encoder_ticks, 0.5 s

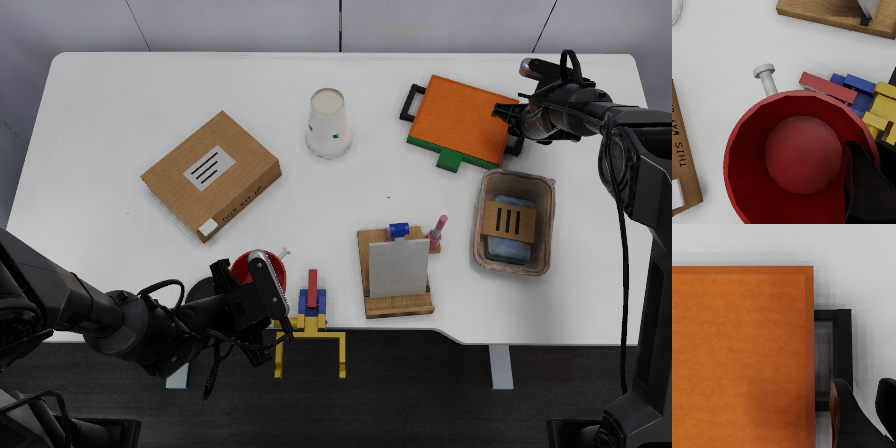R joints 2 144 -93 -26 21 45, 528 -328 63, 40 -15 -91, -36 -93 0, 21. L joints -45 104 -15 -6 -30 28, 195 104 128, 39 -40 -83, -88 -44 -20, 6. Camera 10 -2 857, 39 2 -92, 1 -100 -1
2070,3684,991,1753,2287,2560,21,1537,3228,1876,1978,1706,2366,6

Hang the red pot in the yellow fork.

2070,3684,991,1753,2287,2560,21,1450,3259,1889,2186,1692,2343,0
